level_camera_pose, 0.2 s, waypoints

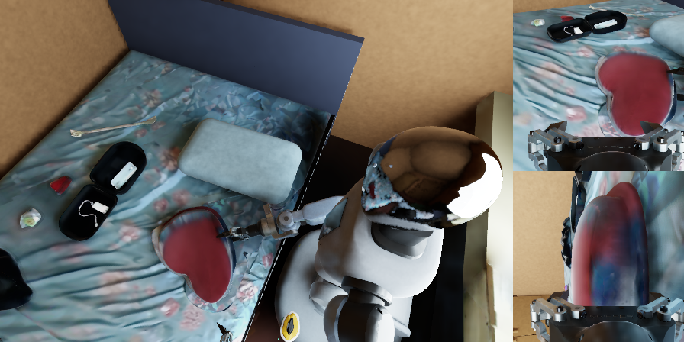R -149 1200 351, -94 28 -17, 27 96 11, 103. L -167 1027 5, -47 64 61, 79 0 62, 103. Camera 1266, 0 87 49, 100 0 0
R463800338406528483527596511103 L458757251453564561579500562103

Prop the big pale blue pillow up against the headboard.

R470799339405528484527596511103
